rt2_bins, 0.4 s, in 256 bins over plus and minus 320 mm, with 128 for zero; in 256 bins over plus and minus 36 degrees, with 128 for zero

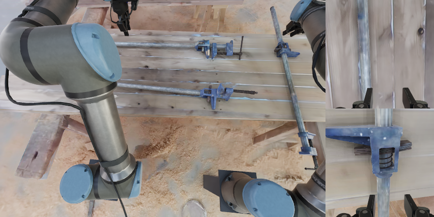R 807 -607 88, 29 19 -94, -3 98 19, 43. L 732 267 150, -10 -2 -100, -100 2 10, 44. Camera 67 -1 758, 36 7 -93, 8 -100 -4

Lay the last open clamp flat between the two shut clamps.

0 130 128 123 128 128 128 129 128 128 128 128 128 128 130
